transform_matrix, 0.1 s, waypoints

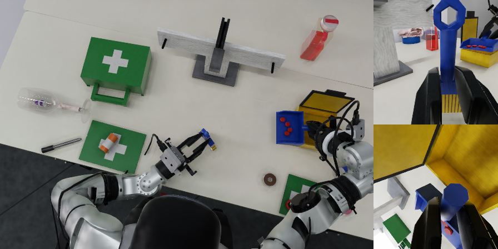R 363 -242 79, 50 42 -76, -66 -38 -64, 14. L 267 5 87, 78 -62 12, -62 -78 0, 14. Camera 74 -2 940, 25 6 -97, 24 -97 0
right matrix: 0.559 -0.663 0.498 0.363 -0.825 -0.382 0.417 -0.242 -0.087 -0.644 -0.760 0.079; gripper: 0.014
left matrix: -0.099 -0.620 0.778 0.267 0.075 -0.784 -0.616 0.005 0.992 -0.003 0.124 0.087; gripper: 0.014

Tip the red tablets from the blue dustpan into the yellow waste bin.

right matrix: 0.422 -0.705 0.569 0.361 -0.905 -0.288 0.313 -0.298 -0.057 -0.647 -0.760 0.094; gripper: 0.000
left matrix: -0.100 -0.619 0.779 0.267 0.079 -0.785 -0.614 0.005 0.992 0.000 0.127 0.088; gripper: 0.000
